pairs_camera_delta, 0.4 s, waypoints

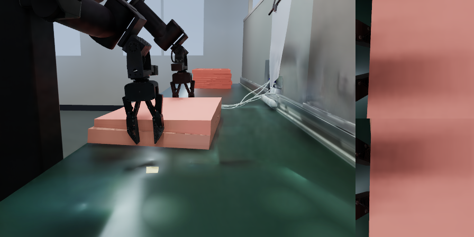R -85 58 850, 7 98 20, 99 -4 -16, 47. L 29 -44 1378, 6 99 15, -98 4 19, 46. Camera 239, 0 -98 -18

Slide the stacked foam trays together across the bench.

R: position x=-24 y=-1 z=-29 rotation rx=+1.9 ry=-2.0 rz=-0.6 | L: position x=-39 y=+11 z=-59 rotation rx=-2.1 ry=-0.3 rz=-0.1 grip=+1
